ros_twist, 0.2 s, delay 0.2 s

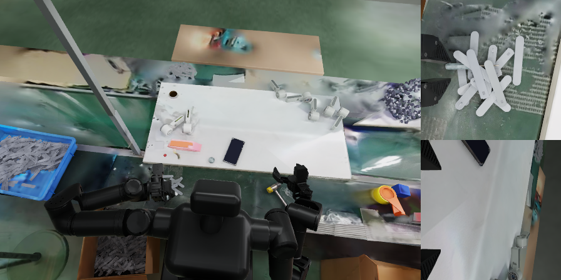R 382 -353 123, 81 18 -56, 25 -97 5, 108. L 189 236 35, 4 0 -100, 21 -98 0, 24. Camera -113 2 1251, 47 3 -88, 9 -100 1

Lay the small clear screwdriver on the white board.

right_twist: {linear: {x: 0.000, y: 0.000, z: 0.000}, angular: {x: 0.00, y: 0.00, z: 0.00}}
right_gripper: {position: 0.108}
left_twist: {linear: {x: 0.004, y: 0.001, z: 0.003}, angular: {x: 0.00, y: 0.00, z: 0.00}}
left_gripper: {position: 0.024}
